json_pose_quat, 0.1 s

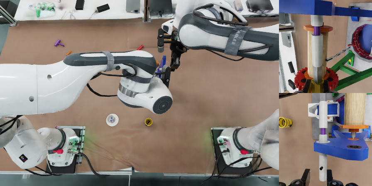R 342 -126 311, -25 3 -97, 96 -9 -25, 27. L 351 31 283, 74 17 -65, -67 5 -74, 18. Camera -10 28 930, 33 2 -94, 0 -100 -3
{"right": {"position": [0.342, -0.126, 0.311], "rotation": [0.096, -0.734, -0.667, 0.081], "gripper": 0.027}, "left": {"position": [0.351, 0.031, 0.283], "rotation": [0.351, -0.651, 0.634, -0.225], "gripper": 0.018}}

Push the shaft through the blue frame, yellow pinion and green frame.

{"right": {"position": [0.351, -0.109, 0.308], "rotation": [0.113, -0.732, -0.665, 0.096]}, "left": {"rotation": [0.351, -0.652, 0.634, -0.224], "gripper": 0.000}}
